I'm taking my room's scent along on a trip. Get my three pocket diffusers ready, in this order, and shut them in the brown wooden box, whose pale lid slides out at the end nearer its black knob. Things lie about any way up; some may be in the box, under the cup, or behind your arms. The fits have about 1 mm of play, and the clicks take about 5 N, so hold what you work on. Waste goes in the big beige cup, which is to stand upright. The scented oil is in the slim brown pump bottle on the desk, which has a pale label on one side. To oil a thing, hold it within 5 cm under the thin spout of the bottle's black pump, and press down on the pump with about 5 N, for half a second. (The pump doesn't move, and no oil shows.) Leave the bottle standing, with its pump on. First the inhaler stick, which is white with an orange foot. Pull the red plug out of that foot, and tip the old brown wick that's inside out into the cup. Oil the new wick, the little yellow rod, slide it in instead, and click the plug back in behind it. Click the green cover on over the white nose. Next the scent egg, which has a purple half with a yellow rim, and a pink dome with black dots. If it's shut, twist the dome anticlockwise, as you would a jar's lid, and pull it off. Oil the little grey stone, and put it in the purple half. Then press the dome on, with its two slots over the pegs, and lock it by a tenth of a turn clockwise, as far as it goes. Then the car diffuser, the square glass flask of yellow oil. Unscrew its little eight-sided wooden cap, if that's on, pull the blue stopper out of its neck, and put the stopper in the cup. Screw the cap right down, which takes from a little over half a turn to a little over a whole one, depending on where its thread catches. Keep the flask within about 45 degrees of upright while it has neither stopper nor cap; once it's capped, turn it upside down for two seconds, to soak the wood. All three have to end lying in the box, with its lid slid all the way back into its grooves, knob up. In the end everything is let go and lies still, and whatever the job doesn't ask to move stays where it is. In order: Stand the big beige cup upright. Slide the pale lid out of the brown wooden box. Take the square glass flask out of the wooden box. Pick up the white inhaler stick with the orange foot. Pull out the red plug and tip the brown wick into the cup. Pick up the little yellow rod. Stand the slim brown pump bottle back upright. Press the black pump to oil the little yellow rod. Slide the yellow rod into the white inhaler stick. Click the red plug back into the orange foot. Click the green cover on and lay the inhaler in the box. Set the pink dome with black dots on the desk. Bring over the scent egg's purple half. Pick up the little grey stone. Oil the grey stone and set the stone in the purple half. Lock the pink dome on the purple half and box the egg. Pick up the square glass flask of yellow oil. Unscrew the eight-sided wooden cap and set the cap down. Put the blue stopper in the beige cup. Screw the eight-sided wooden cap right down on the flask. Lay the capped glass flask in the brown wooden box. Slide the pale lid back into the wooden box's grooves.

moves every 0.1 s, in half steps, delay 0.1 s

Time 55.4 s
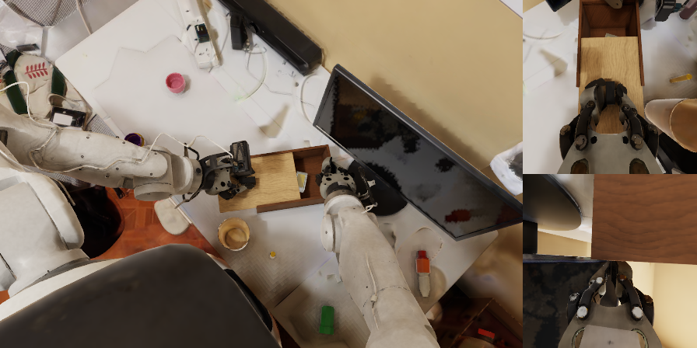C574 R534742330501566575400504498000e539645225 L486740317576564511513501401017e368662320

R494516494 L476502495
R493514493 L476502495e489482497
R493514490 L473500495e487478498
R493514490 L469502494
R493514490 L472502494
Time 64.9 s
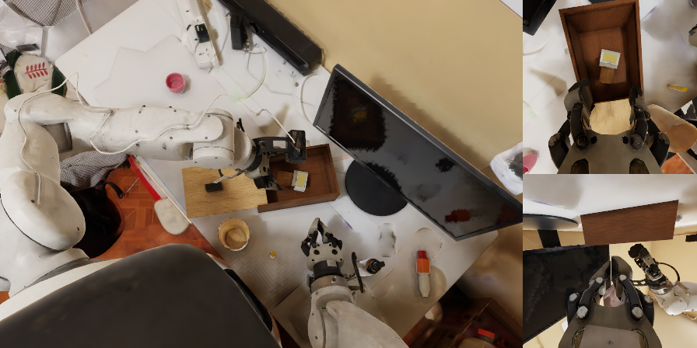C574 R523736294495544590400491498000e551638208 L504739321551586497500497400066e393675326

R497498503 L521512502503510509500
L520512503504508507500
L517512500503508506500
L516510499501508507500
L514508503501506507500
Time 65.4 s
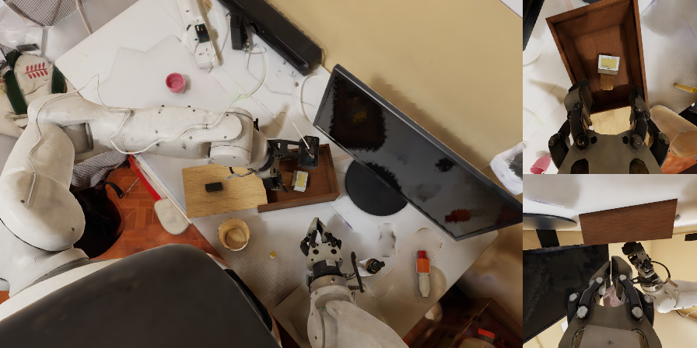C574 R522736294494544590400491498000e551638208 L508742321544590495491499400066e401678327

L513504502
L510504502503504503500
L510506502501506504500
L513506502501506504500
L511506500501504504500
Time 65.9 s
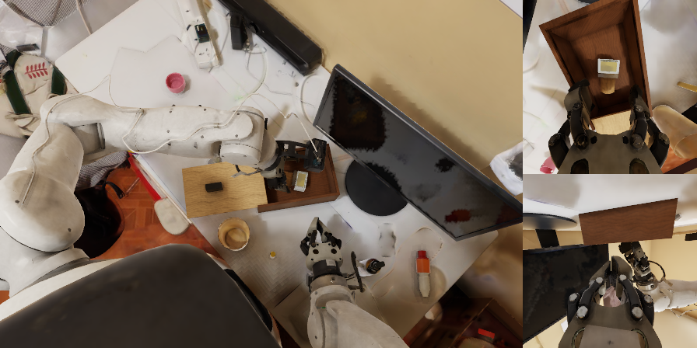C574 R522736294494544590400491498000e551638208 L510744321540592494487500401066e406679327

L510506499501504504500
L510506502501504504500
L510506502501504504500
L510506502501504504500
L511506500501504504500
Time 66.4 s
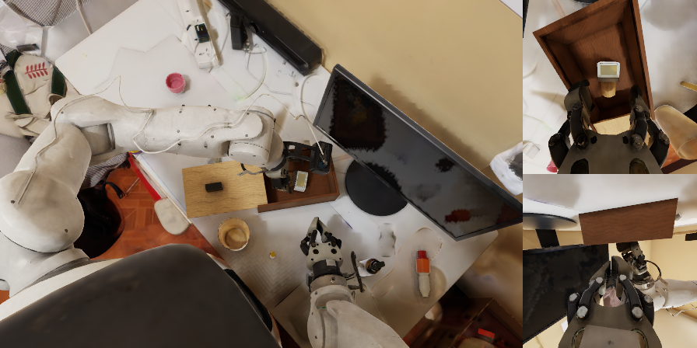C574 R522736294494544590400491498000e551638208 L511746321536593493483500401066e410680327

L511506500501504504500
L511504500501506504500
L508502503
L506500503
hold
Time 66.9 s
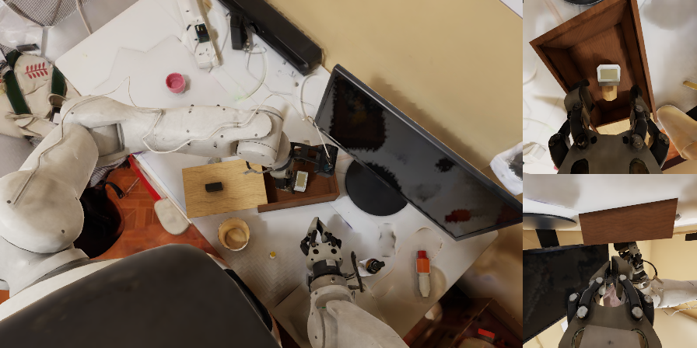C574 R522736294494544590400491498000e551638208 L513747321533594493479500402066e414680327

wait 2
L506510500
L508520500501498501500
L506516500
L507514499
L508516500
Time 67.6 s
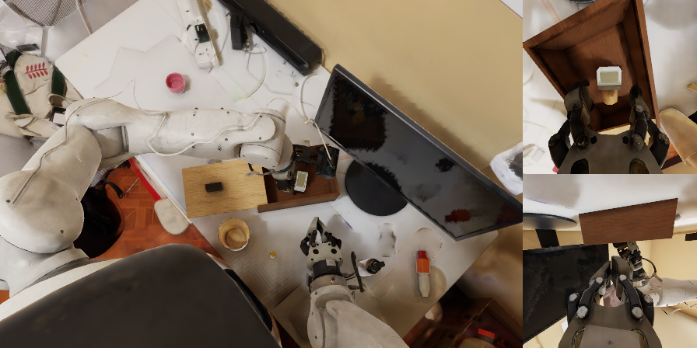C574 R522736294494544590400491498000e551638208 L514750321532595494480500402066e415681326

L507518499
L506516500
L506512500
L504512499
L504512499
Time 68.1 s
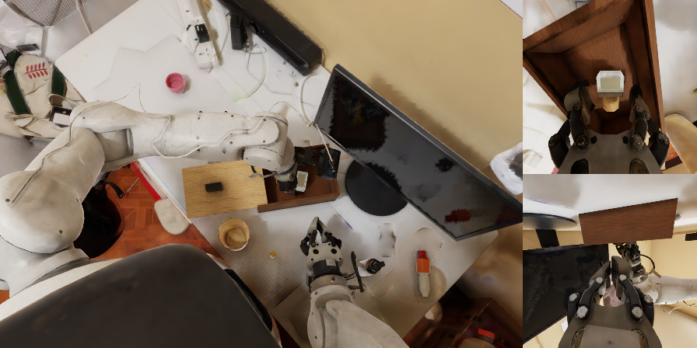C574 R522736294494544590400491498000e551638208 L515754321532595494480500402066e417682325

L504512499
L504510499
L504510499
L504508499
L504506499
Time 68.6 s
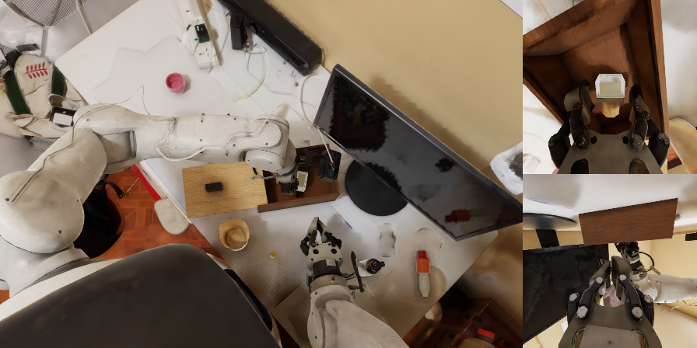C574 R522736294494544590400491498000e551638208 L516756321532595494480500402066e418683324

L503506500
L503506500
L504508499
L504510499
L504510499
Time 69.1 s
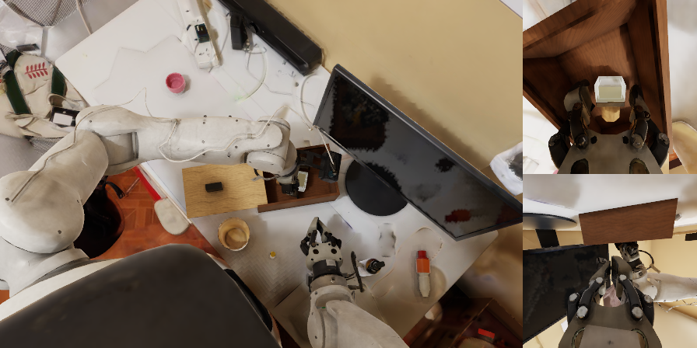C574 R522736294494544590400491498000e551638208 L517758321532595494480500402066e419683323

L506510500
L504508499
L503504500501500501460
L503500500501500501460
L503500500500500500460
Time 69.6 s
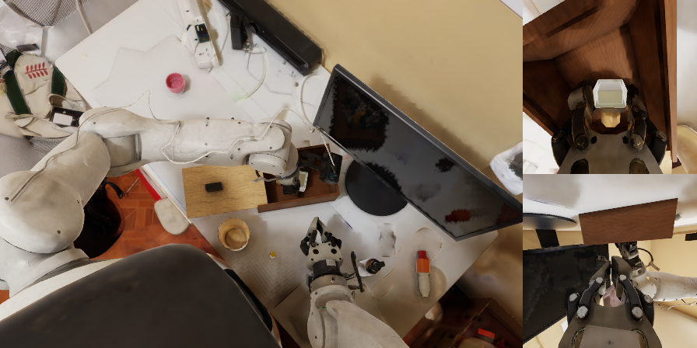C574 R522736294494544590400491498000e551638208 L518760320531595494480501402051e420684323

L500500500500500500460
L500500500500500500460
L500500500500500500460
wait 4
R503488503497500503500 L500490500
R504478504497500506500 L500480500
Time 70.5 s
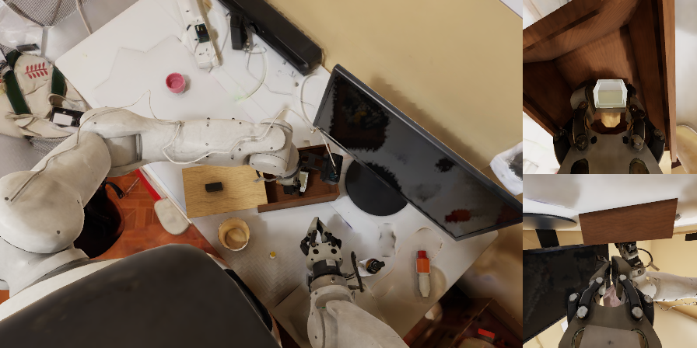C574 R522736294494544589400490498000e551638208 L518760320531595494480501402047e420684323

R507466510497500506500 L501472501
R507470507497500506500 L504470504
R508468509497500506500 L504470504
R508470506497500506500 L503470503
R507466507497500506500 L503470503
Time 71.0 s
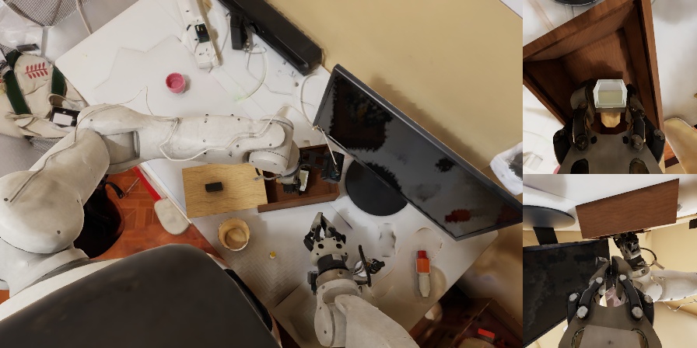C574 R523729296491547588401485498000e551631207 L517755320531595494479500402047e420683324

R507468507497500506500 L504470504
R507468510497500506500 L504470504
R508468509497500506500 L504470504
R507468507497500506500 L503470503
R507470507497500506500 L503470503
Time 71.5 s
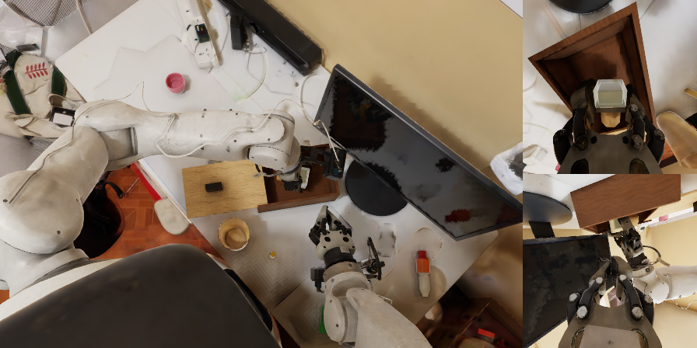C574 R525723298488549586402480498000e552625204 L517749320531595494479500402047e419682325

R506470506497500506500 L503474503
R507468507497500506500 L503476503e500480517
R507468507498500507500 L503476503e500478520
R508468506498498507500 L503476506
R508468506497498506500 L501476501
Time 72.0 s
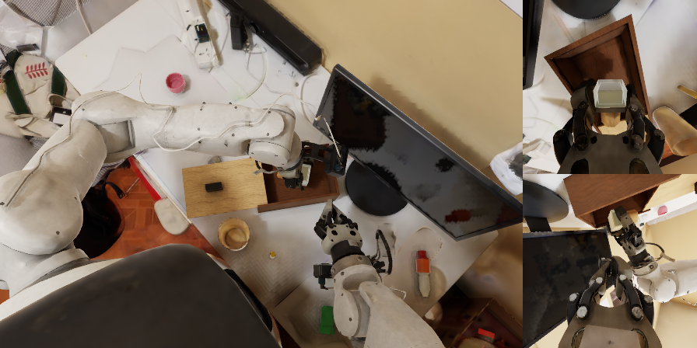C574 R526716299485551585404474499000e551619202 L518744320531595494480500402047e419678328

R511466509498500504500 L501478501
R511466509498500504500 L503476503
R510472507498500504500 L503478503e500480517
R511470503498500504500 L503484503e500478517
R511470500498498504500 L501492504
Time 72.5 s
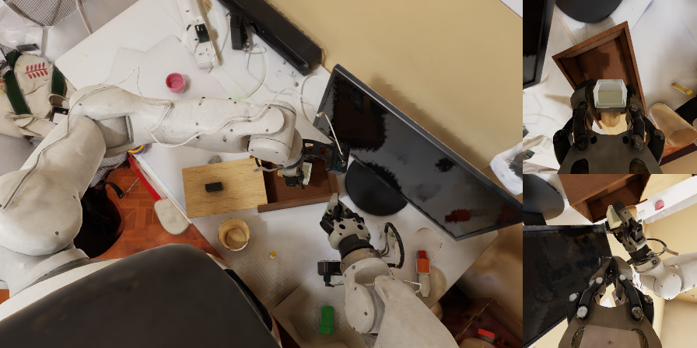C574 R527709300481553583405468498000e551614198 L518739320531595494480500402047e419676330

R514468500500496506500 L501496501
R514468500500496506500e503490475 L501496501
R517468500498498504500 L501494501
R514466500500498506500 L501494501e500482511
R514466500500498506500 L501494501e501480513
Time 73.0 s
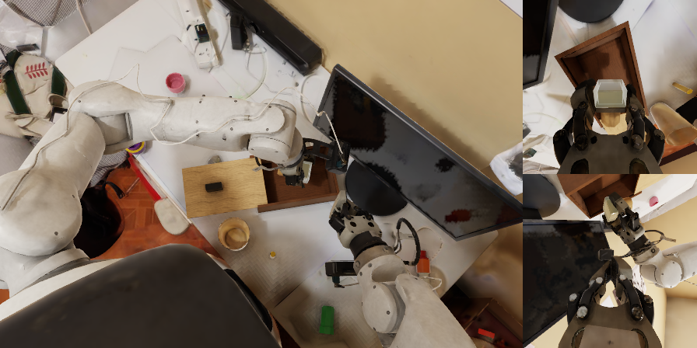C574 R529702300475553581407463496000e551611194 L518738320531595494480500402047e419674331

R513478499 L501496504
R513478496500496503500
R513476490501494504500
R521472491501494504500 L501496499
R519474491501494504500 L501496499
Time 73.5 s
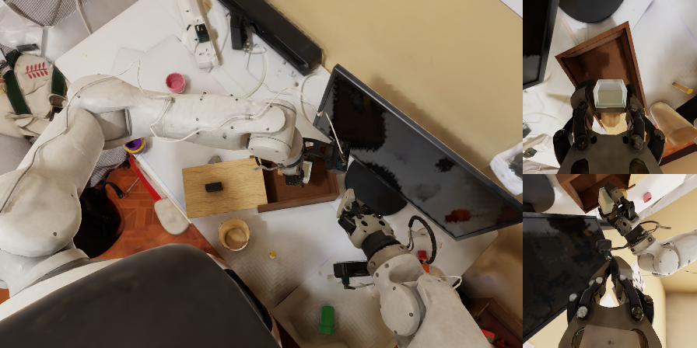C574 R531696299469552580410458492000e551609190 L518738320531595494480501402047e420672333

R520472492501494504500 Le501484510
R519474491501494504500 Le501482510
R520474489501496504500 L501498504
R516478490500496503500
R516478490500494503500
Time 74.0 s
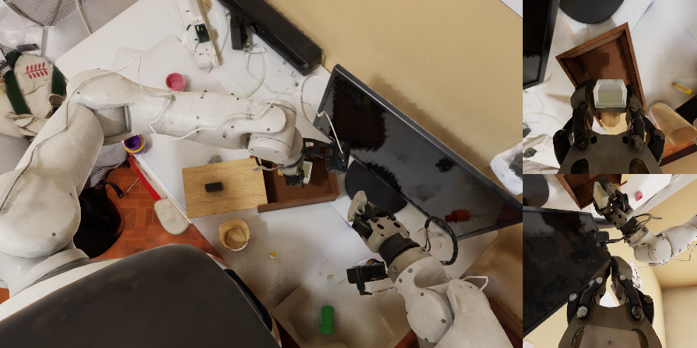C574 R534690296462549578412454486000e552608186 L518738320531595494480501402047e420670334

R517476489501494504500
R521476488503494506500
R520476486501494504500
R520476486501494504500 Le501488507
R519474488503494503500e506510480 Le500486508
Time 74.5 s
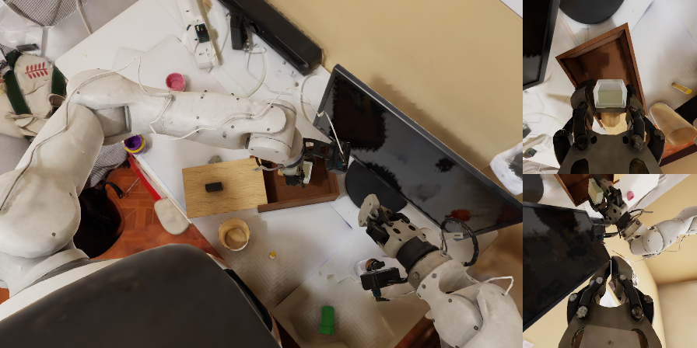C574 R537684293454547575416450480000e552607183 L518738320531595494480500402047e420670334

R520476489503494503500e508512479 L498498504
R514478489503494506500
R510488493 L499498490
R507496499 L501498477
L504498469500500500490
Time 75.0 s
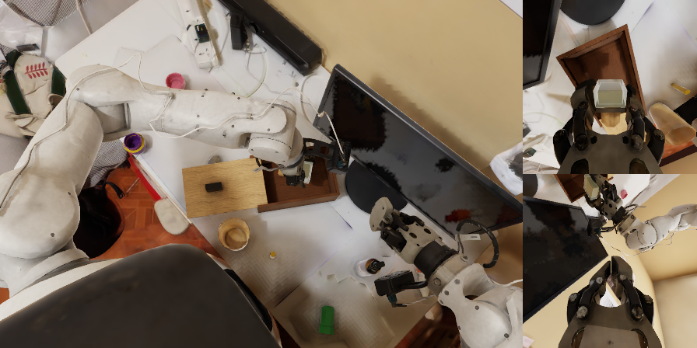C574 R540679291449544574418448475000e553609179 L518737319531595494480501402047e420669335

Re507514487 L504498466
Re509516486 L502498465499500499490
L501498463
L501500463
L502500465499500501490e513498499
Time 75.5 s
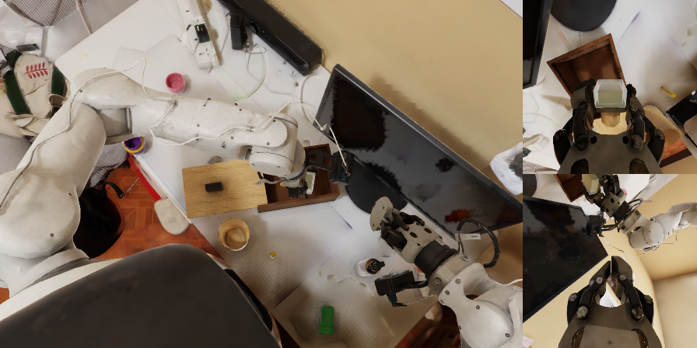C574 R540679291449544574419448475000e554611178 L519736312533594495481501402047e422670334

L501500472e511494503
L503500475
Re504514490 L505502470501500499490
Re506514489 L505506465
L502508465
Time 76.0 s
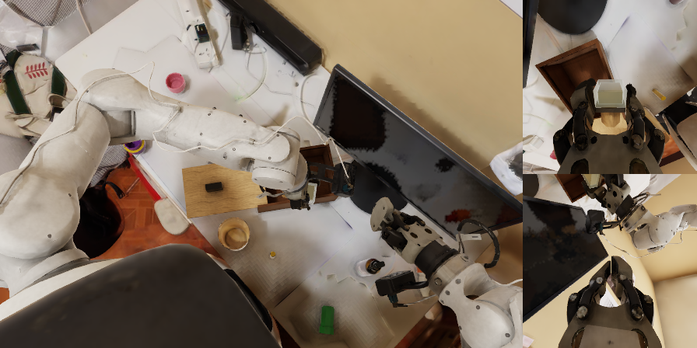C574 R540679291449545574418448475000e554612177 L520736307532595495482501402046e424670334

L499510465499500501490
L501510466
L502510465500500500490
L499508476
L496512476e507498499
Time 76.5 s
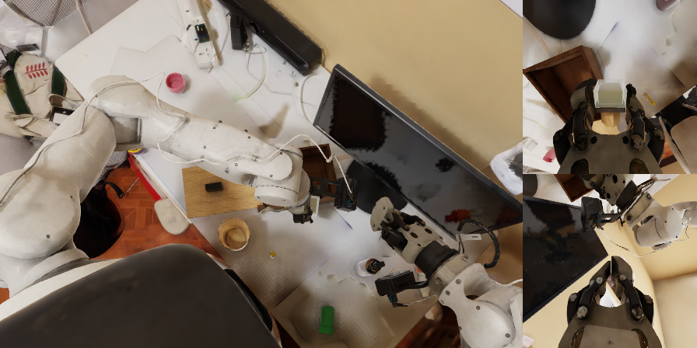C574 R540679291449544574418448475000e554613177 L521738299533594495483501401046e427672332

Re503512492 L499518476500498500490e510500499
Re504514490 L502518473
L503518475
L503520475
L501524472
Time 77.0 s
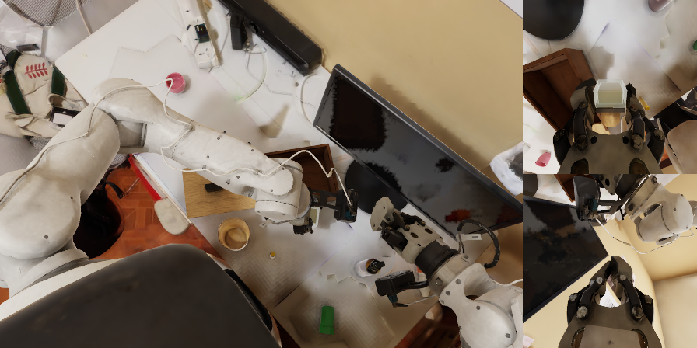C574 R540679291449544574418448475000e555614176 L521742294533594496484501401046e429673330

L501524472
L499520476497498500490
L499522479
L499524479
L499526476
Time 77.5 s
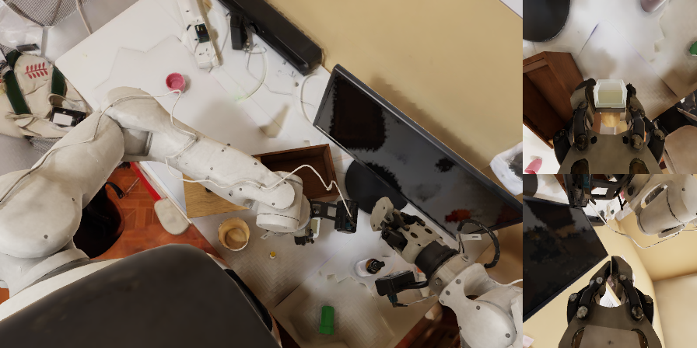C574 R540679291449544574418448475000e555614175 L522746288534594495485500401046e431676328

L499524476
Re503510494 L499522479
Re504512493 L500520480
L500520483
L499518484
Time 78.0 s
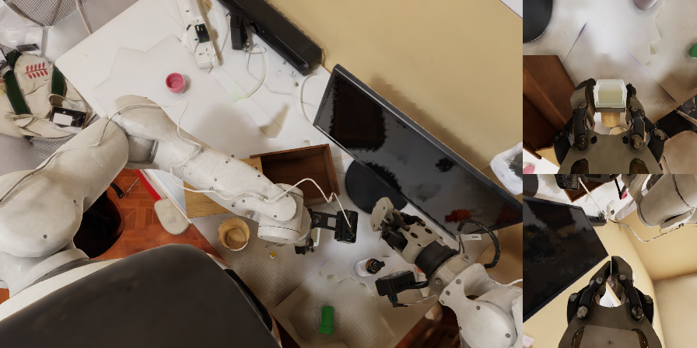C574 R540679291449544574418448475000e555616175 L523751284534594495485500401046e433679325

L497518489
L497518491
L497516494500498500490
L497516494
L497514494
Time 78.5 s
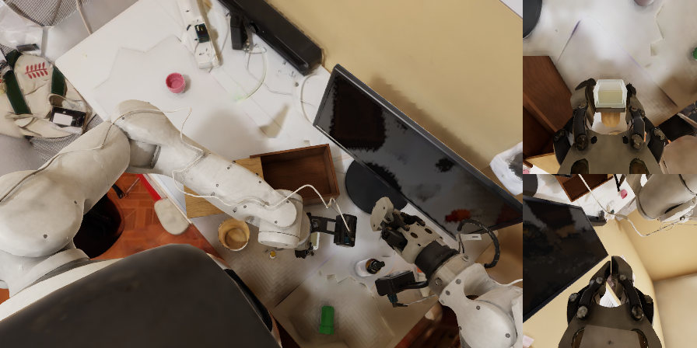C574 R540679291449544574418448475000e555616175 L523755282534594496486500401046e433680323

L499514496
L499512496
L497512494
L497514494
L497512494
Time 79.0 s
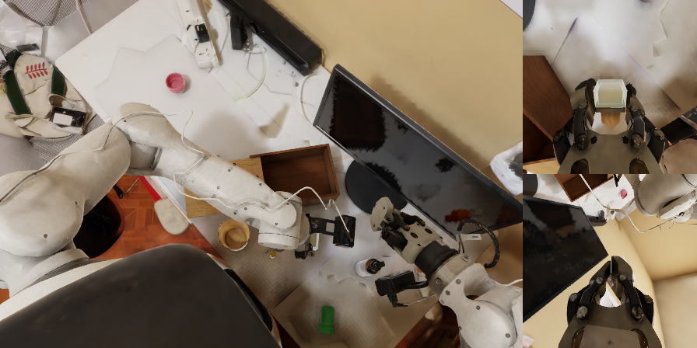C574 R540679291449544574418448475000e555616175 L523757282534594496486500401046e433681322

L499512496
L499512496
Re503510494 L497512497
Re503510494 L496512496
L497512494
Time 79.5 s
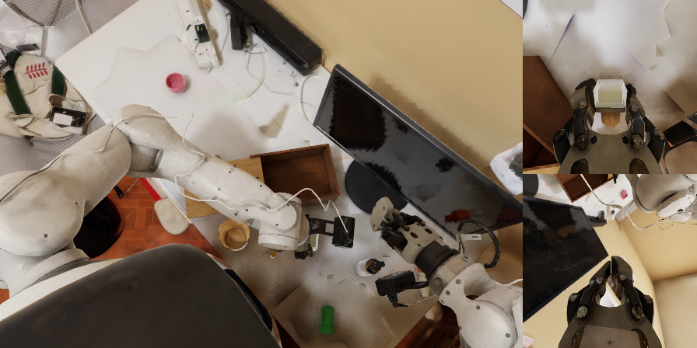C574 R540679291449544574418448475000e556617174 L523759282534594496486500401046e433682322

L497510494
L499506496
L499502496
L499502496
L499502496
L499502496
L499502496
L499502496
L499502496
hold
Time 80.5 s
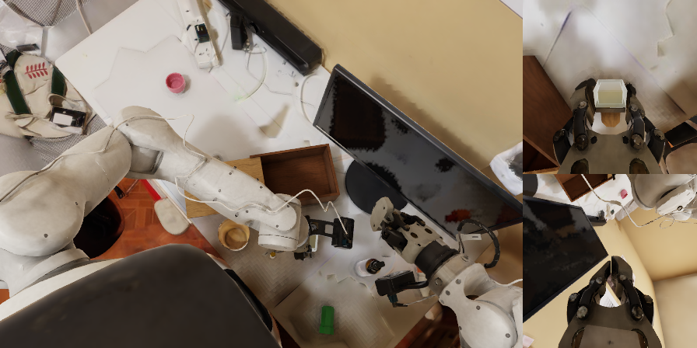C574 R540679291449544574418448475000e556617174 L523761282534594496486500401046e433682321

hold
hold
hold
R504508496497506506540 L500500500500500500520
R509514492496512510540 L500500500500500500520
R510520487493516515535 L500500500500500500518
